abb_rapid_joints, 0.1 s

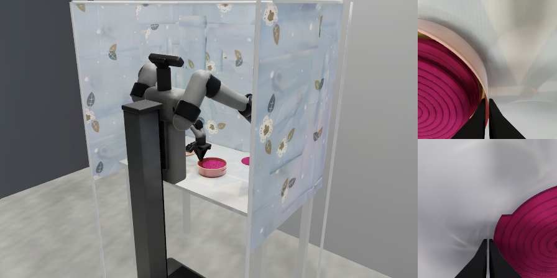R joints -53 14 -13 -3 -74 -34 -49, 484 -362 15, -2 -1 -100, 97 24 -2, 2. L joints -55 46 -82 -104 -52 -28 -56, 329 97 57, 1 -1 -100, 1 100 -1, 3. Camera -1073 -1116 852, 72 60 -34, 64 -77 0
T_ROB_R: MoveAbsJ [-52.8,13.6,-12.8,-2.9,-74.1,-33.7,-49.4], vmax, fine, tool0;
T_ROB_R: g_MoveTo 2.1;
T_ROB_L: MoveAbsJ [-54.7,46.3,-82.4,-103.8,-52.0,-28.4,-56.0], vmax, fine, tool0;
T_ROB_L: g_MoveTo 3.2;

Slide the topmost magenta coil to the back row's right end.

T_ROB_R: MoveAbsJ [-53.8,12.6,-12.6,-1.3,-73.7,-32.3,-48.9], vmax, fine, tool0;
T_ROB_R: g_MoveTo 2.7;
T_ROB_L: MoveAbsJ [-54.7,46.2,-82.5,-104.0,-52.0,-28.3,-56.0], vmax, fine, tool0;
T_ROB_L: g_MoveTo 0.0;
